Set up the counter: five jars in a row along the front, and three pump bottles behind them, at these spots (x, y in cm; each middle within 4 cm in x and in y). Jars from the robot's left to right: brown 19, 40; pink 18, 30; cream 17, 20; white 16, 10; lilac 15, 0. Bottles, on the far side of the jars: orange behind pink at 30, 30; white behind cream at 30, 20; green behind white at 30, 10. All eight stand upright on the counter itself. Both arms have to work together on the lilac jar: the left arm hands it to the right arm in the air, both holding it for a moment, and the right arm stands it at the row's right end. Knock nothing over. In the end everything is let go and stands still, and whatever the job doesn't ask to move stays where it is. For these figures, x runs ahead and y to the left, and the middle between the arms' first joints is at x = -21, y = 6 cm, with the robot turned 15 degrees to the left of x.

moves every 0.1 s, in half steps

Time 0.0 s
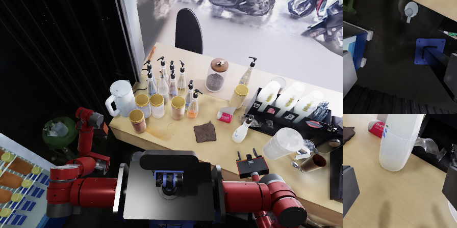C560 R607788352501537593595471510078e604756219 L387788374499600500600501499077e385766329

L505494506
L511490512501500499500
L533468527506504497500
L554448540510508499500
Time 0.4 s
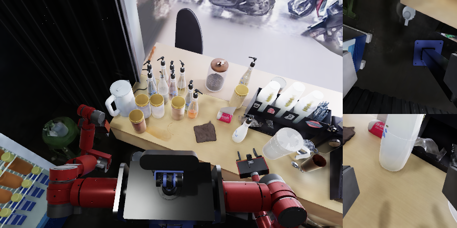C560 R607788352501537593595471510078e604756219 L392783379500600503600500497077e388763333

L562440543516510499500
L564438539517512498500
L564440536517512498500
L562442535517512498500
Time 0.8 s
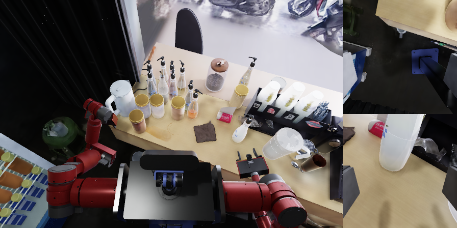C560 R607788352501537593595471510078e604756219 L405770387502599515599500488077e396756341

L564440533519512496500
L565438532519512496500
L538466517510508499500
L508492503
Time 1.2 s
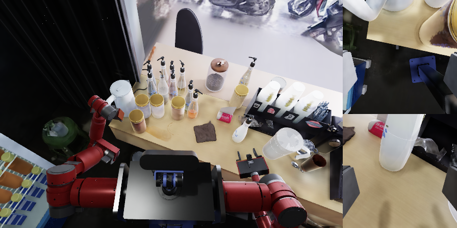C560 R607788352501537593595471510078e604756219 L415761392505597525598500482077e401751345

hold
hold
L511498506501502499500e503498500
L542494521504510499500e510490507
L581490540509518497500e519480512
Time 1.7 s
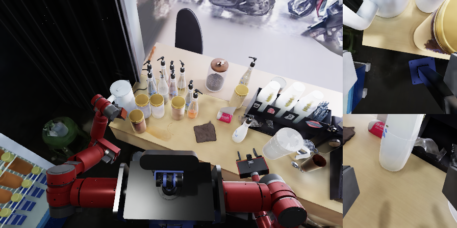C560 R607788352501537593595471510078e604756219 L422760396507596527597499476077e403749346

L614486549512526495500e526472517
L643484550512530495500e532462520
L658484544514532495500e538456520
L666488534514532495500e540456517
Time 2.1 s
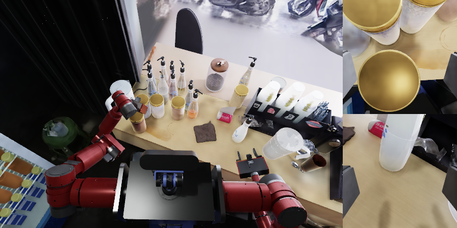C560 R607788352501537593595471510078e604756219 L455757406519592534589498454077e410741350

L661492523512530495500e542452516
L648494512512526495500e538454511
L629498506512522495500e534458510
L602500501510518496500e528464507
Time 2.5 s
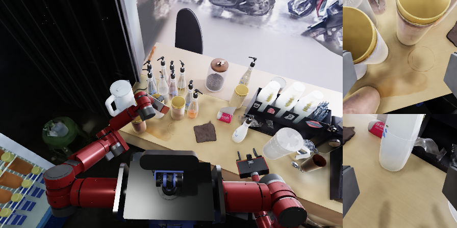C560 R607788352501537593595471510078e604756219 L484756409530588537579499439077e417733352

L572502501507512499500e523472504
L540502501503506500500e514482501
L514500498e506494500
hold
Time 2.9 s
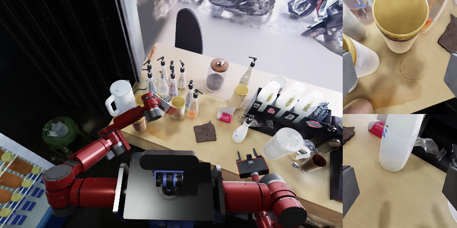C560 R607788352501537593595471510078e604756219 L494757409533587538576500435077e420728353

hold
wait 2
L505510506
L509518513
L509522513
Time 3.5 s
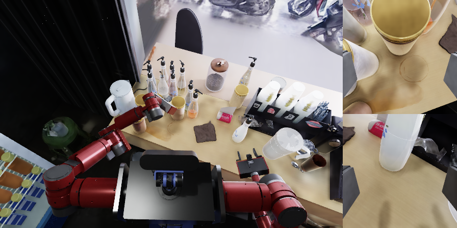C560 R607788352501537593595471510078e604756219 L495759411533587538576500435077e421728352

L505512506
L505512506500502500500
L511518512e514508492
L511522512e516506491
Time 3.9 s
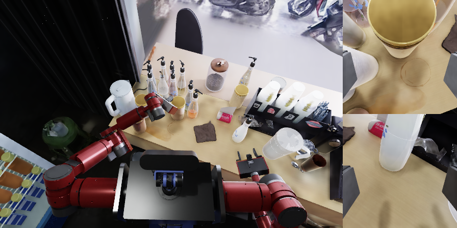C560 R607788352501537593595471510078e604756219 L497763413533587538575500434077e423729352

L508514503
L504512507
L509518513
L512522513
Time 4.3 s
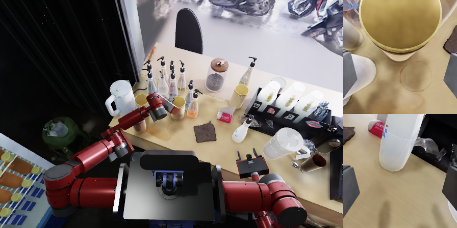C560 R607788352501537593595471510078e604756219 L499766415533587538575500434077e425729351

L507512507
L505512506500502500500
L511518512
L511520512
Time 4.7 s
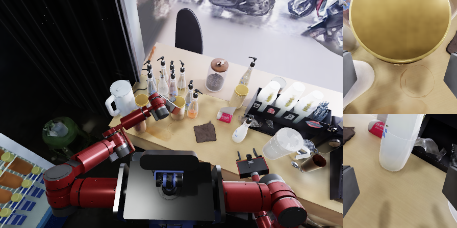C560 R607788352501537593595471510078e604756219 L501770418533587537575500434077e427728350

L505510506
L508502509
L514500515
L512498513
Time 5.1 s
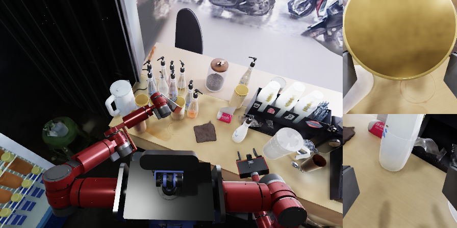C560 R607788352501537593595471510078e604756219 L503771420533587537575500434077e429724350

L510498510
L504498504500502500478
L500498500500502500478
L500500500500500500480
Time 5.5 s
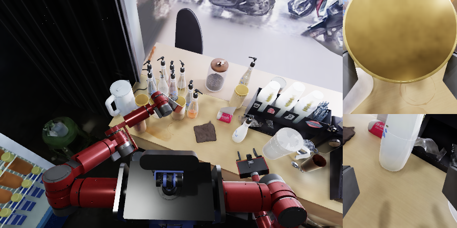C560 R607788352501537593595471510078e604756219 L504771421534587537574500433076e431722350

L500500500500500500480
L500500500500500500480
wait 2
L500496497
L497494494
L495486486500498500490
L492478477
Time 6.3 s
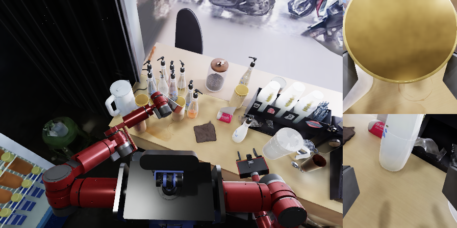C560 R607788352501537593595471510078e604756219 L503768418533587537575500434076e429724350

L487470468500494500490
L483466461500488500490
L486468461501486499490
L486472464501484499490
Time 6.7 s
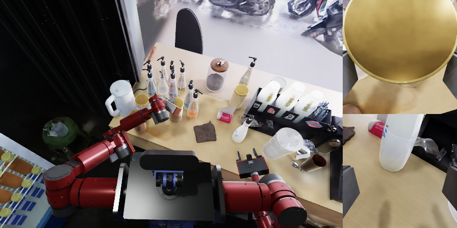C560 R607788352501537593595471510078e604756219 L499761410529587540581500442076e427729350

L492486480500490500490
L502498496
hold
hold
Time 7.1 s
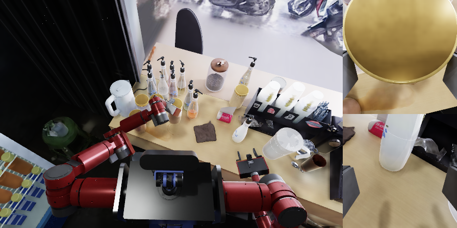C560 R607788352501537593595471510078e604756219 L499760409528587541583500444076e427730349

hold
L497500497e499506499
L488506487503498503490e500522492
L477512475505496506490e501544483
L464516465505492506490e502560473
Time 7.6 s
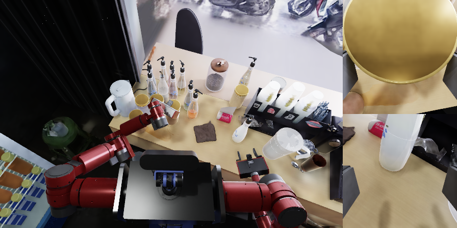C560 R607788352501537593595471510078e604756219 L494761405524586545584505446076e427736347

L453516456506486503490e501572463
L441516448504480499490e502578455
L430516442500476497490e500576448
L422520439497472494490e502570443
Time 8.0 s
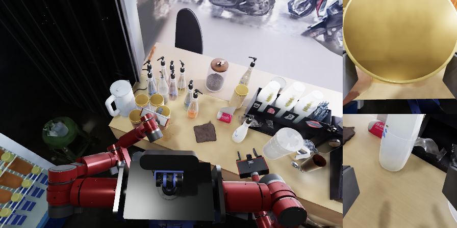C560 R607788352501537593595471510078e604756219 L479763394515585551592506462076e427752337

L422522439496470493490e502564443
L427522442492472494490e502550449
L442520453492478494490e501536460
L467512471495488494490e500522473
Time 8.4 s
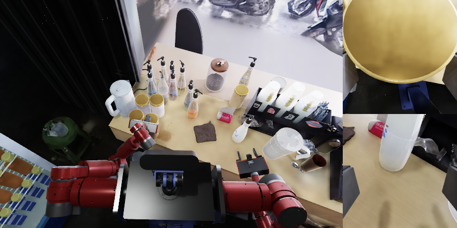C560 R607788352501537593595471510078e604756219 L465767383509586550598501480075e428761328

L489506488e499508490
hold
hold
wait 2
L504506510
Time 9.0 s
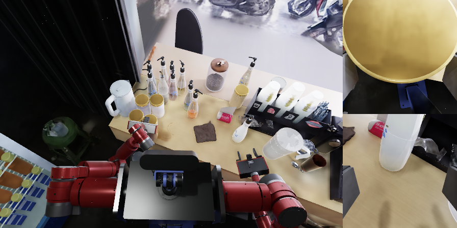C560 R607788352501537593595471510078e604756219 L464768383510587549598500481075e428762327

L511510520
L512512522
L508508517
L504506504
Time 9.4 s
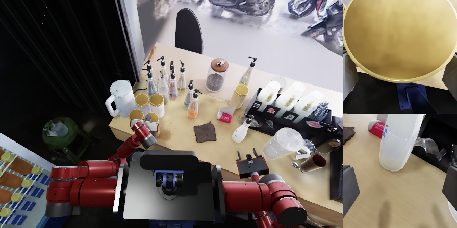C560 R607788352501537593595471510078e604756219 L466770387510587549598500481075e427762327

L500508494
L498508489
L496508484
L498508483500500500514
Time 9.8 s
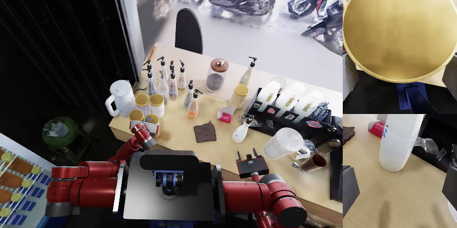C560 R607788352501537593595471510078e604756219 L466771384510586549598499481076e427763326

L496508484
L495508486
L498506486
L498502486e510506485
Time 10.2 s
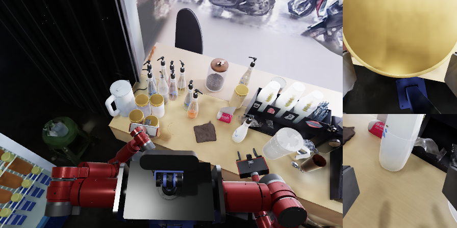C560 R607788352501537593595471510078e604756219 L465772381510586549598500481078e426765324

L498500489e512504483
L499492490
L496484493499502501500
L509456516499514501500
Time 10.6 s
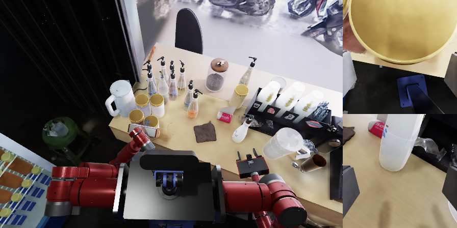C560 R607788352501537593595471510078e604756219 L465769380510587548598500478078e429764324

L523432536497524500500
L515454525500514500500
L503486506
hold
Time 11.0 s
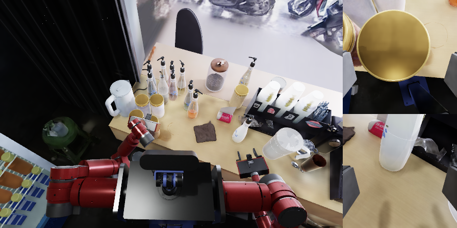C560 R607788352501537593595471510078e604756219 L467762384514587547595500470078e431758329

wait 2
L504498507501498499500e498498504
L516498526504494502500e494488517
L527498549508490503500e490476531
L530498568510484502500e486466541
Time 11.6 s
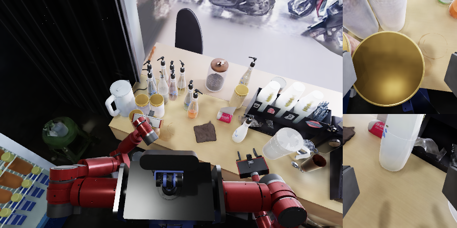C560 R607788352501537593595471510078e604756219 L472762391511585551597501477078e430754334

L528500577510480502500e483456549
L518502584510478502500e481452550
L507506584507474499500e481450545
L496506575506476497500e483454538
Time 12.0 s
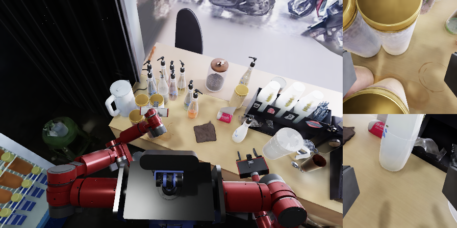C560 R607788352501537593595471510078e604756219 L476763409503582557600501494078e426745343

L491502561506480497500e485464528
L490502536504486499500e491478517
L494498514e497492506
hold
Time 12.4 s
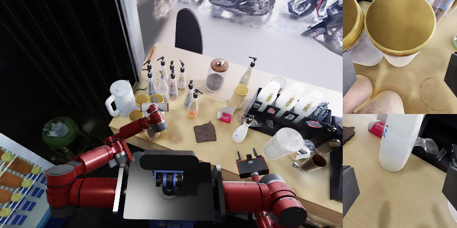C560 R607788352501537593595471510078e604756219 L475764415499581559600500502078e424741346

hold
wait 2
L500510506
L501520513
L497522514
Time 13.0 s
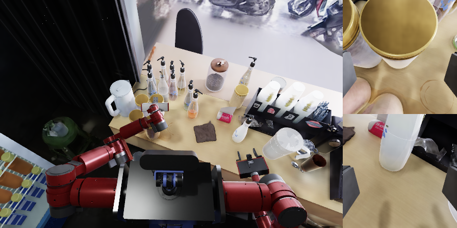C560 R607788352501537593595471510078e604756219 L475766417499581559600500502078e424741346

L497522514
L497524514e507512490
L498524513e509512489
L502516514
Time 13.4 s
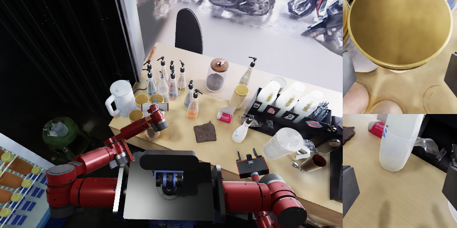C560 R607788352501537593595471510078e604756219 L475771421499581559600500502078e425742345

L499502520
L499498517
L499498514
L498500507500500500477
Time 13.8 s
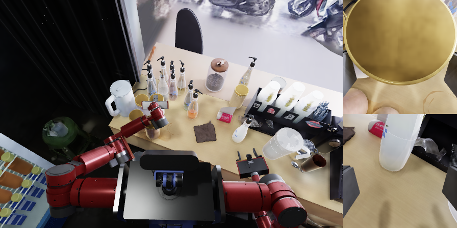C560 R607788352501537593595471510078e604756219 L474771424499581559600500502078e425740346

L499500501500500500477
L500500500500500500479
L500500500500500500479
L500500500500500500479
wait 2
L502496496
L503494492
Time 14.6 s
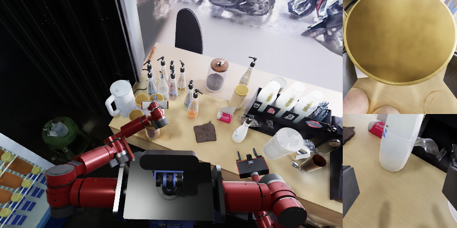C560 R607788352501537593595471510078e604756219 L474770423499581559600500502077e425740346

L508486485500506500490
L509478478500510500490
L511476473500518500490
L512474472500526500490
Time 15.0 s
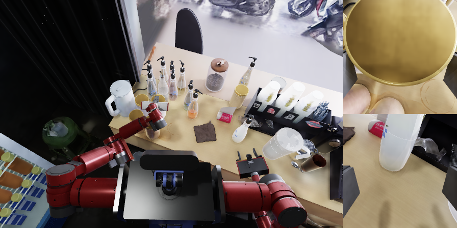C560 R607788352501537593595471510078e604756219 L477766418505581558600500491077e424742346

L511478476500528500490
L512484481500530500490e489516494
L508486485501528499490e490516495
L510488485500526497490
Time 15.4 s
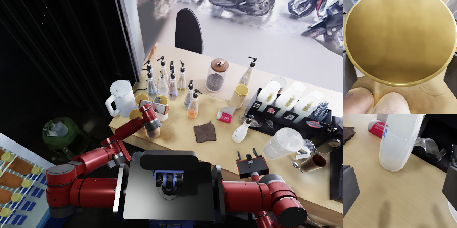C560 R607788352501537593595471510078e604756219 L479762414519581556595500468077e420745346

L508488488500528500490
L506488489500528500490
L507490490500528500490
L507490490500528500490
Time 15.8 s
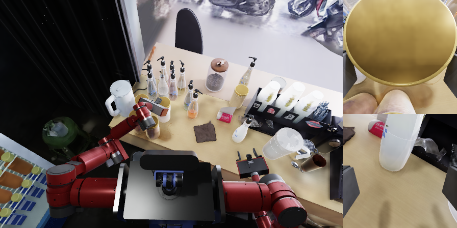C560 R607788352501537593595471510078e604756219 L482760411531581550585500447077e416745347

L506490492500526500490e491500503
L504490493500526500490e491500503
L507492490500526500490
L504492493501526499490
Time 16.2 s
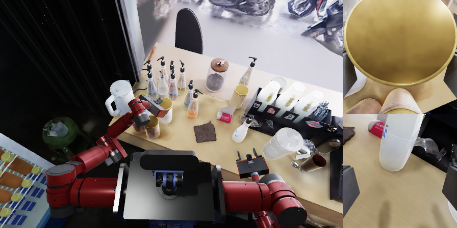C560 R607788352501537593595471510078e604756219 L483758408541581542572500430077e414744348

L503494497500514500490
hold
hold
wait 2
L521508478500512500490e503506497
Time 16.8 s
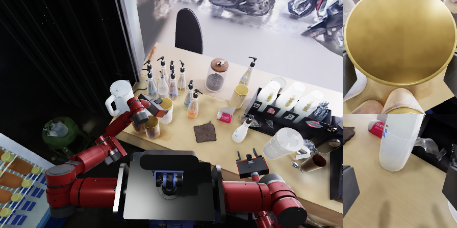C560 R607788352501537593595471510078e604756219 L484758407543581540568500427077e414744348

L572528422499540501490e513516488
L615544360500568503490e528524480
L624544322500582500490e532528473
L602536325497574497490e529524476
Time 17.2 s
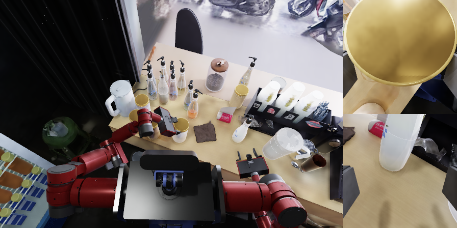C560 R607788352501537593595471510078e604756219 L507766376557581514523501403077e418748344

L561520383497546497490e520514484
L521508455500516500490e507506493
L503502492
hold
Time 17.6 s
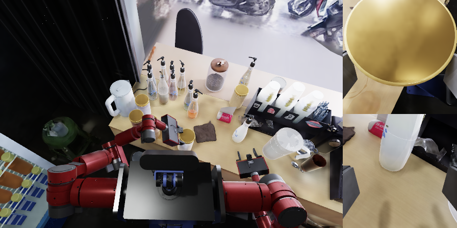C560 R607788352501537593595471510078e604756219 L512768366558581505509500400077e420750342

hold
hold
L501508501
L501516501
L499514499e512522478
